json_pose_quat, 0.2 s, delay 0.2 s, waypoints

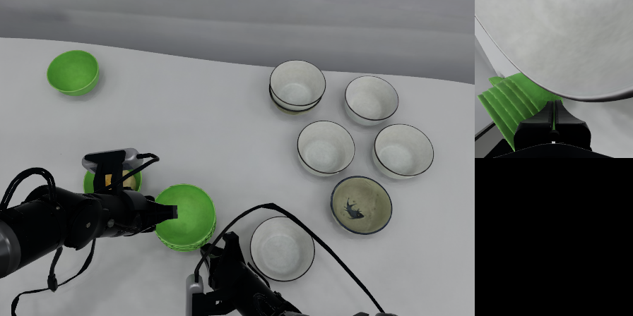R 285 57 47, 55 60 -58, -71 -3 -70, 0. L 323 156 119, 30 -19 -93, -12 96 -23, 13. Camera 163 -7 751, 40 4 -91, 11 -99 0
{"right": {"position": [0.285, 0.057, 0.047], "rotation": [0.455, -0.714, 0.530, -0.050], "gripper": 0.000}, "left": {"position": [0.323, 0.156, 0.119], "rotation": [0.147, -0.079, 0.980, -0.108], "gripper": 0.013}}

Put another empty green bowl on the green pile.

{"right": {"position": [0.283, 0.056, 0.046], "rotation": [0.457, -0.713, 0.530, -0.050]}, "left": {"position": [0.336, 0.178, 0.142], "rotation": [0.135, -0.085, 0.982, -0.104], "gripper": 0.028}}
